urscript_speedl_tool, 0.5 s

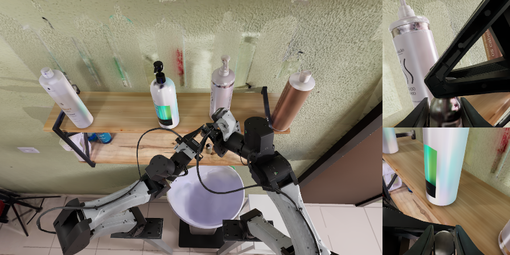R 40 569 373, -71 29 64, 65 -8 75, 19. L 33 602 385, 66 -33 68, 75 25 -61, 27. Camera 990, -2 83 55, 100 2 0

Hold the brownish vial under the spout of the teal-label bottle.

speedl(in_tool([0.000, 0.000, 0.000, 0.00, 0.00, 0.00]), a=5) # right
rq_move(223) # right
speedl(in_tool([0.001, 0.003, 0.000, -0.04, 0.01, 0.00]), a=5) # left
rq_move(210) # left
